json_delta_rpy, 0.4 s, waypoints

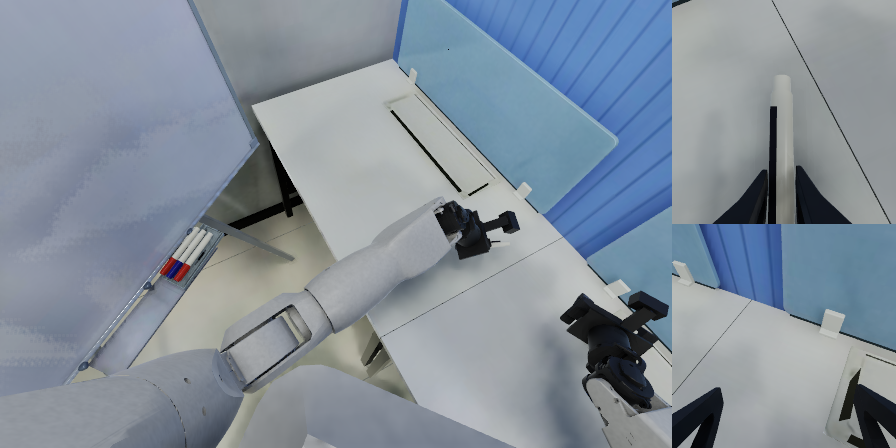R 496 -349 156, 84 -24 -49, -27 -96 1, 81. L 603 -120 78, 33 -58 -75, -90 -43 -6, 17. Base. Head 22 60. Camera 132 80 817, 46 18 -87, 37 -93 0

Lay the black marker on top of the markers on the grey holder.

{"right": {"position": {"x": 0.0, "y": -0.1, "z": 0.0}, "rotation": {"roll": -0.1, "pitch": -0.1, "yaw": 0.0}, "grip": 0.91}, "left": {"position": {"x": -48.1, "y": 142.3, "z": 24.5}, "rotation": {"roll": 1.1, "pitch": -1.1, "yaw": 21.5}, "grip": 0.00}}
